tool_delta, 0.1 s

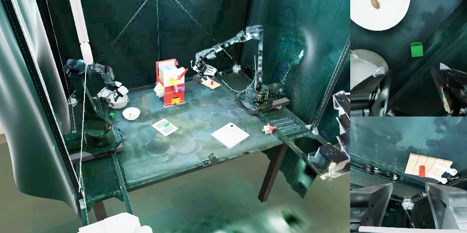R 222 821 1449, 39 84 37, -77 9 63, 44. L -356 838 1189, -1 100 3, -49 2 -87, 54. Camera 936, 0 62 78, 100 0 0

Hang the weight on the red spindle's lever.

R483521535503503512501 L498511516498502498501
